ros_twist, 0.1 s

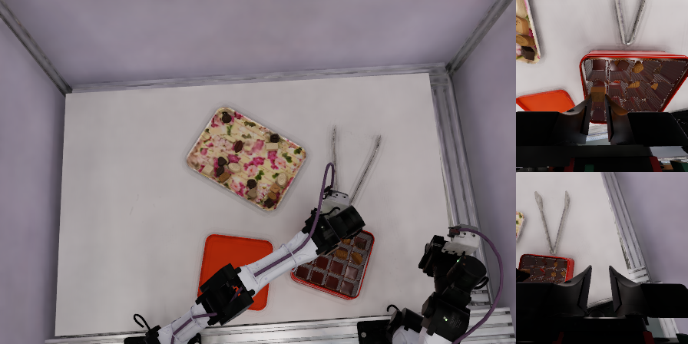R 191 -385 193, 78 -24 -58, -29 -96 0, 37. L 246 -110 75, 31 -8 -95, -40 -92 -5, 28. Camera 32 60 1455, 29 -2 -96, -7 -100 0

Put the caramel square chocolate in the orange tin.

right_twist: {linear: {x: 0.000, y: 0.000, z: 0.000}, angular: {x: 0.00, y: 0.00, z: 0.00}}
right_gripper: {position: 0.038}
left_twist: {linear: {x: 0.000, y: -0.003, z: 0.010}, angular: {x: 0.00, y: -0.03, z: -0.02}}
left_gripper: {position: 0.004}
